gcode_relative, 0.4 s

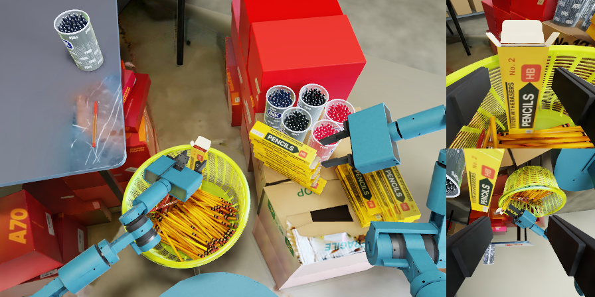R 487 -248 747, 1 74 -67, -100 2 0, 54. L 562 99 537, 78 -42 -47, -46 -89 3, 63. Camera 61 -13 1507, 49 2 -87, 4 -100 0

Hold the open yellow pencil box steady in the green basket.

T1 G91 G1 X0.0 Y0.0 Z0.0 A0.0 B0.0 C0.0 S55.0
T2 G91 G1 X10.9 Y-5.9 Z-6.2 A-0.3 B0.2 C0.4 S61.0
